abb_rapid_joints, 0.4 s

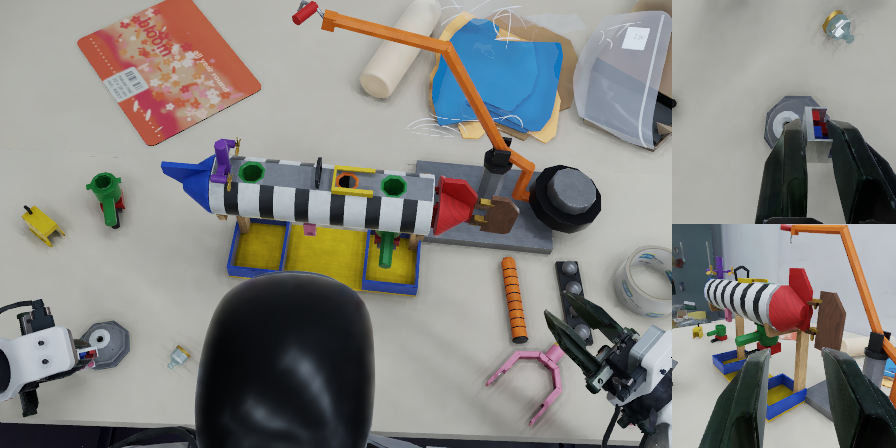R joints 25 -59 -14 3 83 -30 71, 207 -256 190, 68 70 21, 72 -70 1, 27. L joints 32 68 35 0 -23 -22 -65, 184 279 76, 45 -54 -71, -89 -30 -34, 13. Camera -101 -28 893, 50 1 -87, 3 -100 0
T_ROB_R: MoveAbsJ [25.0,-58.9,-14.3,2.6,82.5,-30.1,70.8], vmax, fine, tool0;
T_ROB_R: g_MoveTo 26.8;
T_ROB_L: MoveAbsJ [32.4,68.4,34.7,-0.1,-23.1,-21.9,-64.7], vmax, fine, tool0;
T_ROB_L: g_MoveTo 12.7;

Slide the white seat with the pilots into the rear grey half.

T_ROB_R: g_MoveTo 27.5;
T_ROB_L: MoveAbsJ [44.2,57.9,42.7,-24.6,-34.2,-4.6,-53.0], vmax, fine, tool0;
T_ROB_L: g_MoveTo 7.3;
